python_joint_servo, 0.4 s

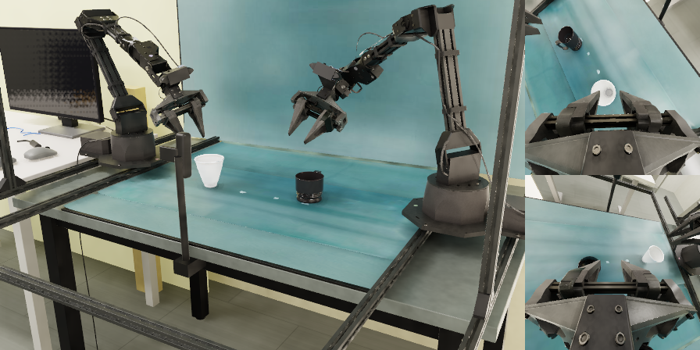R joints -32 17 12 -127 -82 39, 54 -61 159, -76 27 -59, 12 95 29, 47. L joints -13 -36 60 8 31 13, -43 200 146, -6 -58 -81, -87 43 -24, 42. Camera -1149 -686 511, 81 49 -32, 52 -86 -2
right.servo_j([-0.558, 0.292, 0.216, -2.222, -1.423, 0.677])
right.gripper.move(0.047)
left.servo_j([-0.227, -0.626, 1.042, 0.141, 0.542, 0.221])
left.gripper.move(0.042)

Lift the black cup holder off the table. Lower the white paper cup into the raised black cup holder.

right.servo_j([-0.605, 0.374, 0.126, -2.400, -1.516, 0.742])
right.gripper.move(0.046)
left.servo_j([-0.251, -0.592, 1.003, 0.155, 0.633, 0.245])
